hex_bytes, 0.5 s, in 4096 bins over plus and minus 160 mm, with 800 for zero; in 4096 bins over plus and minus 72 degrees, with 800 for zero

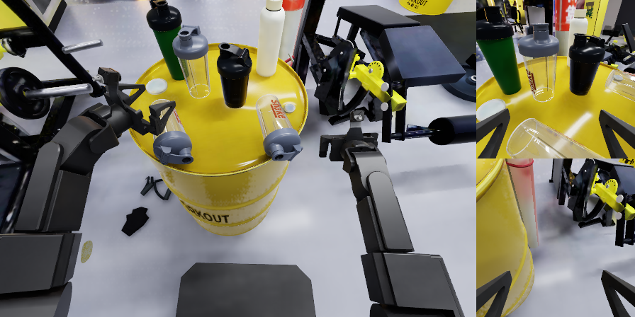R 305 517 378, 10 54 84, 99 -12 -4, 99. L -200 361 388, 55 18 82, 83 0 -56, 99. Base. Camera 501, -1 86 51, 100 1 0

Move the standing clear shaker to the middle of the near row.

80080080080080080002D80080080080080080002C91F88A7D6
